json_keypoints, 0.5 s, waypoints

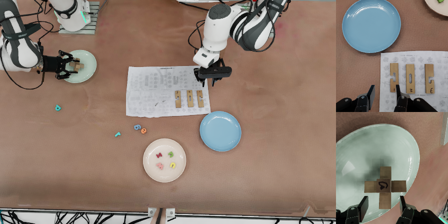R 309 -454 54, -34 60 -73, -76 29 59, 57. L 445 201 153, 28 5 -96, 6 -100 -3, 40. Camera 876 25 1043, -31 0 -95, -1 100 0
{"right": {"points": [349.4, -525.3, 141.3, 337.9, -465.0, 31.3, 279.9, -442.8, 76.2]}, "left": {"points": [411.6, 195.1, 268.2, 446.4, 170.8, 152.1, 442.9, 230.3, 153.9]}}

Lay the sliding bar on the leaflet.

{"right": {"points": [348.0, -524.1, 143.0, 336.0, -463.0, 33.5, 278.1, -441.1, 79.0]}, "left": {"points": [413.1, 194.8, 266.6, 447.7, 170.5, 150.3, 444.2, 230.5, 152.3]}}
